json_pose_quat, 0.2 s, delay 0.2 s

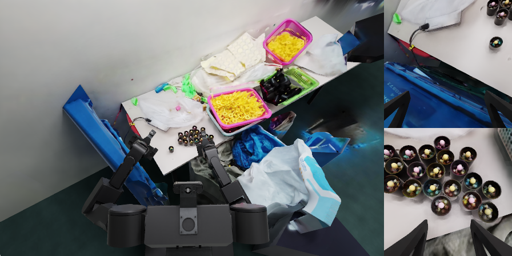R 505 -92 56, 62 15 -77, 26 -96 2, 55. L 448 231 191, 58 1 -81, -49 -80 -36, 99. Camera -117 -4 1301, 52 -1 -86, -2 -100 1
{"right": {"position": [0.505, -0.092, 0.056], "rotation": [0.034, -0.932, -0.129, -0.338], "gripper": 0.055}, "left": {"position": [0.448, 0.231, 0.191], "rotation": [0.101, -0.902, 0.303, -0.290], "gripper": 0.099}}

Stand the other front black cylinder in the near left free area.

{"right": {"position": [0.507, -0.083, 0.058], "rotation": [0.049, -0.931, -0.124, -0.340], "gripper": 0.056}, "left": {"position": [0.448, 0.229, 0.193]}}
